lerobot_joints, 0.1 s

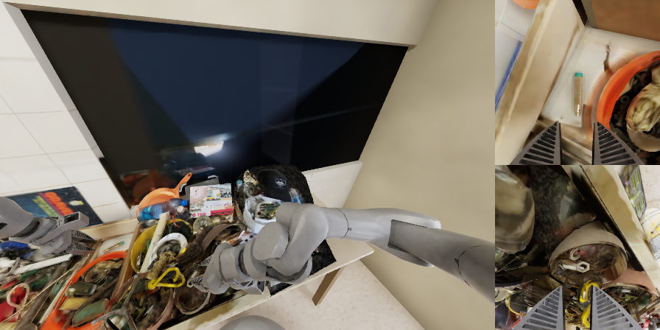R joints 0 -35 -77 -145 -80 58 55, 260 174 202, 21 63 -74, -96 28 -3, 32. L joints 71 73 -19 -67 3 7 -64, 406 708 102, 32 4 -95, -74 -61 -27, 39. Base. Camera 51 24 711, 86 0 -50, 0 -100 0
{"right_j1.pos": -0.2, "right_j2.pos": -34.7, "right_j3.pos": -76.8, "right_j4.pos": -145.0, "right_j5.pos": -80.1, "right_j6.pos": 58.4, "right_j7.pos": 54.8, "right_grip.pos": 27, "left_j1.pos": 70.7, "left_j2.pos": 73.3, "left_j3.pos": -19.1, "left_j4.pos": -66.8, "left_j5.pos": 2.6, "left_j6.pos": 7.4, "left_j7.pos": -64.3, "left_grip.pos": 32, "forward.pos": 0.0, "left.pos": 0.0, "turn_left.pos": 0.0}

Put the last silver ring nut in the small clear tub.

{"right_j1.pos": 0.1, "right_j2.pos": -34.7, "right_j3.pos": -76.8, "right_j4.pos": -145.0, "right_j5.pos": -79.6, "right_j6.pos": 58.4, "right_j7.pos": 55.1, "right_grip.pos": 28, "left_j1.pos": 70.7, "left_j2.pos": 73.3, "left_j3.pos": -19.1, "left_j4.pos": -66.8, "left_j5.pos": 2.6, "left_j6.pos": 7.4, "left_j7.pos": -64.3, "left_grip.pos": 33, "forward.pos": -0.2, "left.pos": 0.2, "turn_left.pos": 0.0}
